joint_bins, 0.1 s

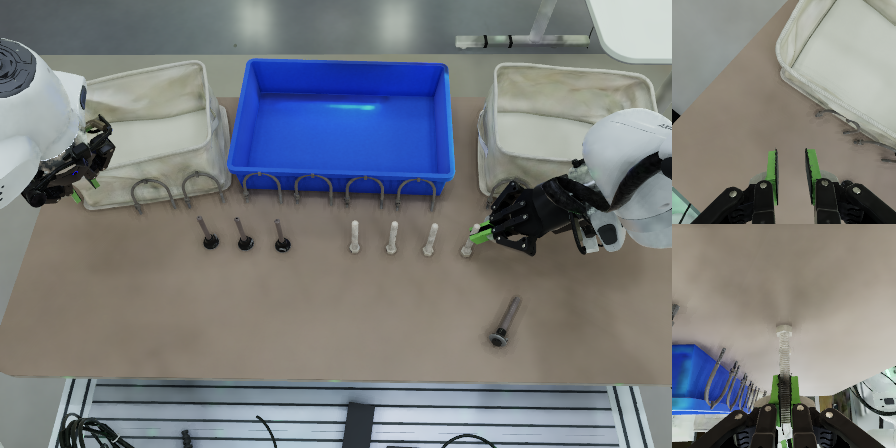R joints 55 -13 -48 -147 50 132 63, 426 -218 71, 0 69 -73, -100 0 0, 10. L joints -43 -36 31 -144 40 117 -78, 438 411 190, 26 26 -93, 71 -70 0, 27. Camera -1 0 853, 49 3 -87, 2 -100 -2

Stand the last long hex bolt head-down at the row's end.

128 129 128 128 129 128 127 0 128 128 128 128 128 128 128 78
